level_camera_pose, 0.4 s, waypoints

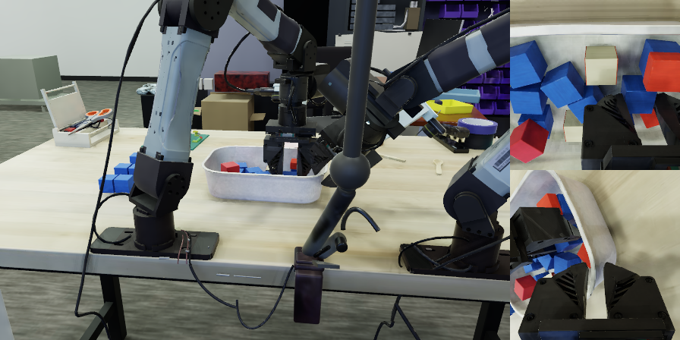R 132 291 731, -25 72 65, 61 64 -47, 17. L 76 318 806, -1 100 -1, 99 1 -17, 29. Camera 349, 0 36 93, 100 0 0
R533573433475572565561564453017 L519580452499600499599501483029

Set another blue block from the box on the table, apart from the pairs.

R533573433475572565561564453016 L517556455501600501599499483018
